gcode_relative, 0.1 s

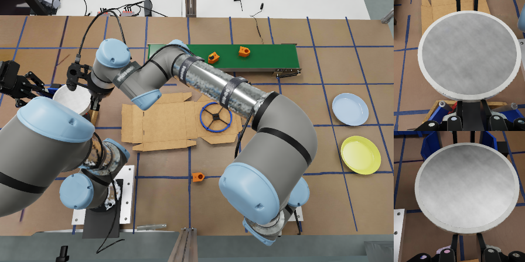R 324 340 279, 3 53 -85, 100 -6 0, 24. L 334 506 281, -2 -54 -84, -100 5 0, 25. Camera -30 -29 987, 31 -1 -95, -1 -100 1

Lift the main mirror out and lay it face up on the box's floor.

T1 G91 G1 X0.0 Y-1.0 Z0.0 A0.0 B0.0 C0.0 S24.0
T2 G91 G1 X0.0 Y-1.0 Z0.0 A0.0 B0.0 C0.0 S24.0
